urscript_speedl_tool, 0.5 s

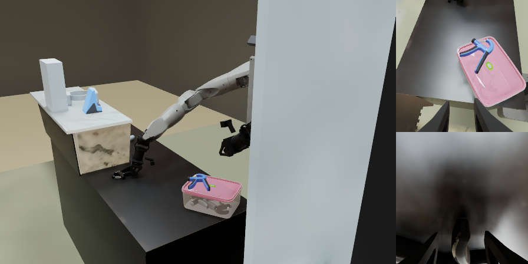R -379 918 1830, -32 94 -6, 23 2 -97, 49. L 104 561 1303, -51 64 57, 75 0 67, 26. Base. Head 0 55. Camera 937, 0 34 94, 100 0 0

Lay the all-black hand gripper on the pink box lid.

speedl(in_tool([-0.007, 0.002, -0.006, -0.01, 0.00, 0.01]), a=5) # right
rq_move(113) # right
speedl(in_tool([0.000, 0.000, 0.000, 0.00, 0.00, 0.00]), a=5) # left
rq_move(181) # left
set_base([0.000, 0.000, 0.000])
set_head([0.00, 0.00])
